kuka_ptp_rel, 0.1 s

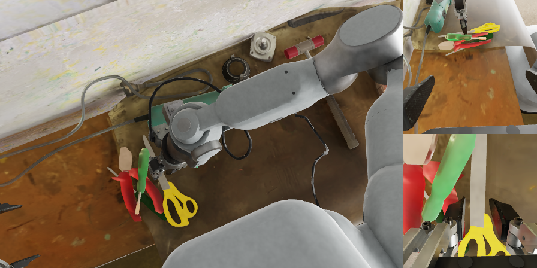R joints 1 62 -80 99 147 -7 45, 294 47 24, -8 30 -95, 0 -95 -30, 32. L joints 122 1 -49 -91 -45 -32 62, 266 321 191, 0 -78 -63, -100 0 0, 100. Camera 96 29 1292, 19 -8 -98, -39 -92 0

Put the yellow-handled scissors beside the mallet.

R: PTP_REL {A1 -0.65, A2 0.10, A3 0.85, A4 -0.19, A5 -0.03, A6 -0.27, A7 1.01}
R: GRIP(0.0)
